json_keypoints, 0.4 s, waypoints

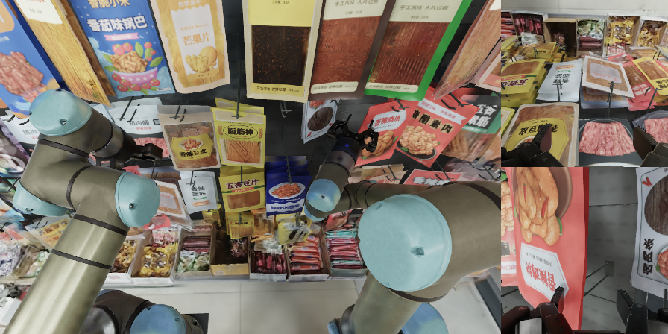R 503 -263 1210, 84 -53 10, 53 85 0, 61. L 373 375 1213, 49 2 -87, 0 100 2, 87. Camera -113 68 1718, 66 1 -75, -2 -100 -3
{"right": {"points": [402.3, -199.8, 1198.4, 481.8, -297.7, 1210.0, 525.0, -229.1, 1209.7]}, "left": {"points": [314.2, 372.9, 1317.6, 372.3, 428.6, 1213.6, 372.8, 321.1, 1211.9]}}

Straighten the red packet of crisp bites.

{"right": {"points": [355.8, -215.9, 1199.2, 450.6, -294.7, 1209.3, 476.7, -240.1, 1209.2]}, "left": {"points": [314.6, 361.9, 1317.1, 376.7, 415.8, 1214.5, 374.1, 308.3, 1212.8]}}
